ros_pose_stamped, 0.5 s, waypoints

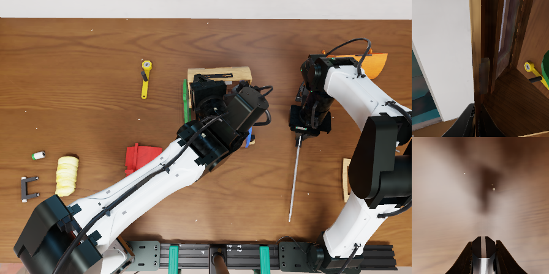R 316 -229 50, -25 2 -97, -21 -98 4, 15. L 382 53 244, 90 30 -32, -33 -2 -94, 3. Camera 63 34 786, 32 0 -95, 1 -100 0
right_pose: {position: {x: 0.3161, y: -0.2291, z: 0.0500}, orientation: {x: 0.986, y: -0.106, z: -0.128, w: 0.006}}
right_gripper: {position: 0.0154}
left_pose: {position: {x: 0.3817, y: 0.0531, z: 0.2443}, orientation: {x: -0.640, y: 0.502, z: -0.318, w: 0.487}}
left_gripper: {position: 0.0030}

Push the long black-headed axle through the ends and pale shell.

right_pose: {position: {x: 0.3210, y: -0.2341, z: 0.0665}, orientation: {x: 0.985, y: -0.127, z: -0.119, w: -0.001}}
right_gripper: {position: 0.0000}
left_pose: {position: {x: 0.3817, y: 0.0534, z: 0.2444}, orientation: {x: -0.640, y: 0.501, z: -0.318, w: 0.488}}
left_gripper: {position: 0.0000}
